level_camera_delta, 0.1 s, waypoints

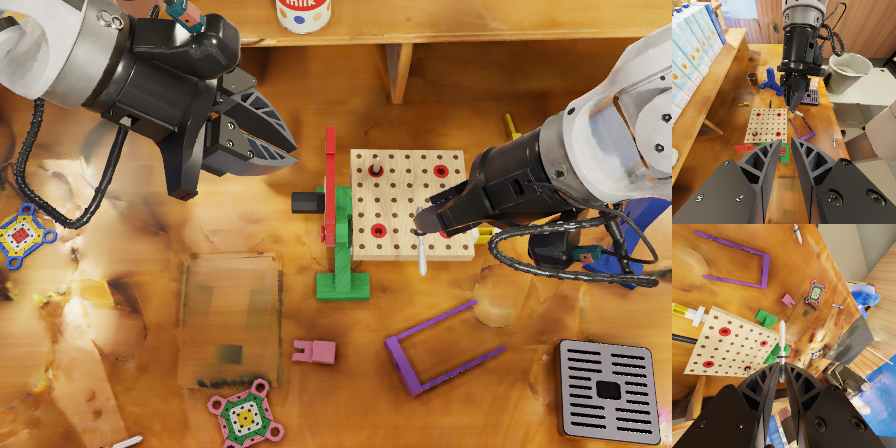R 88 531 256, -56 82 8, -70 -43 -57, 7. L -44 434 265, 69 72 1, 3 -1 -100, 22. Camera 784, 0 91 42, 100 0 0

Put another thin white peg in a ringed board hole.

R509499522512489508493 L500500500501501500499
